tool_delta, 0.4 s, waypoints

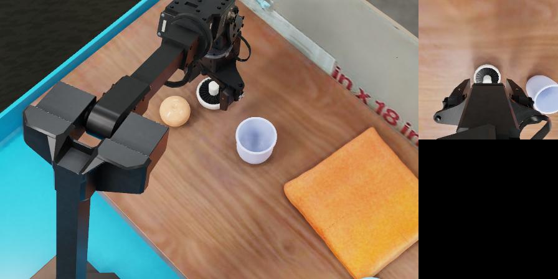R 3 797 434, -2 100 -4, 71 -2 -70, 56. Camera 840, 0 91 41, 100 0 0

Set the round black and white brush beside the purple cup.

R503499444502504501501
